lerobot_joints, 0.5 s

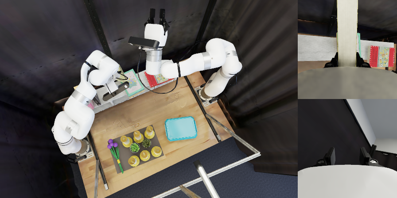R joints -53 -5 39 79 232 105 51, 299 -195 785, 65 -36 67, -73 -52 44, 49. L joints 7 18 26 116 180 -74 -65, 254 103 404, 34 -30 -89, 3 -94 33, 30. Camera -294 112 1481, 29 -13 -95, -41 -91 0
{"right_j1.pos": -52.7, "right_j2.pos": -5.0, "right_j3.pos": 38.7, "right_j4.pos": 78.5, "right_j5.pos": 231.6, "right_j6.pos": 104.8, "right_j7.pos": 51.3, "right_grip.pos": 56, "left_j1.pos": 6.7, "left_j2.pos": 17.8, "left_j3.pos": 26.3, "left_j4.pos": 116.0, "left_j5.pos": 179.8, "left_j6.pos": -73.7, "left_j7.pos": -64.7, "left_grip.pos": 34}

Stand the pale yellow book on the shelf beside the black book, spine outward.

{"right_j1.pos": -52.7, "right_j2.pos": -5.0, "right_j3.pos": 38.7, "right_j4.pos": 78.5, "right_j5.pos": 231.6, "right_j6.pos": 104.8, "right_j7.pos": 51.3, "right_grip.pos": 57, "left_j1.pos": 0.9, "left_j2.pos": 7.5, "left_j3.pos": 35.3, "left_j4.pos": 91.4, "left_j5.pos": 182.0, "left_j6.pos": -79.1, "left_j7.pos": -54.8, "left_grip.pos": 0}
